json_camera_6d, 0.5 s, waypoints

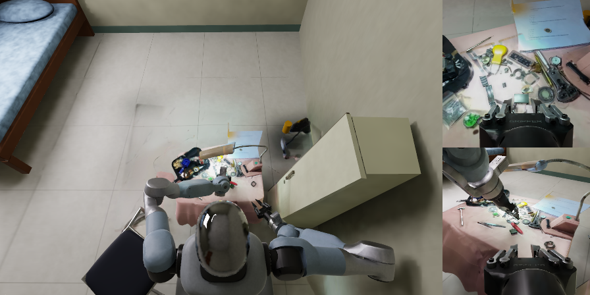R 189 309 1331, -42 -35 84, 84 -49 22, 26. L 26 184 1547, 9 -6 99, 99 12 -8, 38. Camera 1435, -1 -52 -85
{"right": {"position": [0.189, 0.309, 1.331], "rotation": [-0.330, -0.800, -0.501, 0.845, -0.487, 0.222], "gripper": 0.026}, "left": {"position": [0.026, 0.184, 1.547], "rotation": [0.118, -0.990, -0.072, 0.989, 0.124, -0.083], "gripper": 0.038}}

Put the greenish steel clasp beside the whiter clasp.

{"right": {"position": [0.189, 0.309, 1.331], "rotation": [-0.331, -0.799, -0.501, 0.844, -0.489, 0.222], "gripper": 0.026}, "left": {"position": [0.019, 0.182, 1.479], "rotation": [0.117, -0.990, -0.075, 0.989, 0.123, -0.085], "gripper": 0.039}}
